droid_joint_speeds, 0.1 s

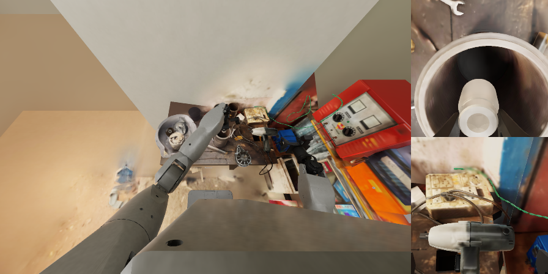R joints 27 -15 -23 109 -16 -17 15, 461 -462 281, 94 -2 -35, -2 -100 3, 89. L joints 26 4 -38 -76 -63 36 88, 570 -70 214, 1 -17 -99, -100 -1 -1, 27. Torso joints -83. Base. Camera 159 61 924, 44 0 -90, 0 -100 0

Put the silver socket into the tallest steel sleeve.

[0.00, 0.00, 0.00, 0.00, 0.00, 0.00, 0.00, 0.01, -0.01, 0.02, -0.20, 0.25, 0.37, -0.06, -0.35, 0.91, 0.000, 0.000, 0.000, 0.00]
